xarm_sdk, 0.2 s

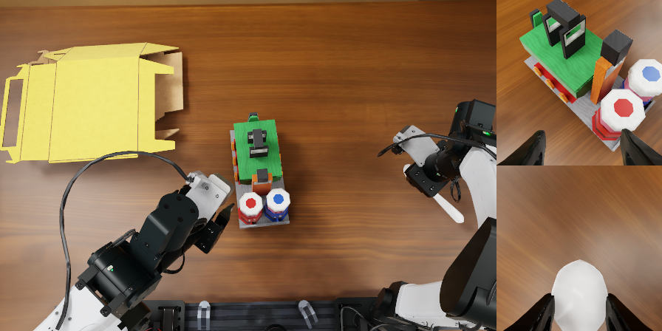R 278 -337 65, 13 4 -99, 65 -76 6, 34. L 205 76 177, 60 -48 -64, -63 -78 -2, 51. Camera 28 21 917, 31 0 -95, -1 -100 0
right.set_servo_cartesian([278.1, -337.3, 64.9, 176.8, -7.0, 41.0])
right.set_gripper_position(301)
left.set_servo_cartesian([205.0, 75.8, 176.6, -178.6, -50.3, -40.0])
left.set_gripper_position(456)

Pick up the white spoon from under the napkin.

right.set_servo_cartesian([254.7, -294.2, 59.7, 178.1, -6.2, 64.0])
right.set_gripper_position(284)
left.set_servo_cartesian([204.9, 75.8, 176.5, -178.6, -50.3, -40.1])
left.set_gripper_position(449)
